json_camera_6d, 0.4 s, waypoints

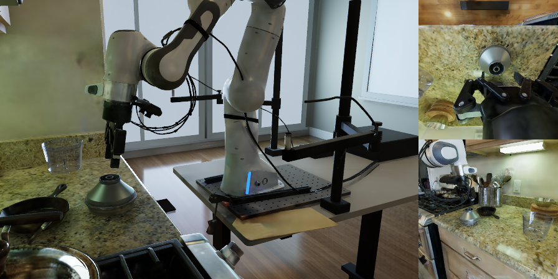R -261 62 921, -16 97 18, 42 23 -88, 82. Camera 416, 0 -97 -25
{"arm": {"position": [-0.261, 0.062, 0.921], "rotation": [0.892, 0.066, 0.447, 0.423, 0.228, -0.877], "gripper": 0.082}}

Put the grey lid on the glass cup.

{"arm": {"position": [-0.268, 0.106, 0.931], "rotation": [0.891, 0.067, 0.450, 0.425, 0.229, -0.876], "gripper": 0.082}}
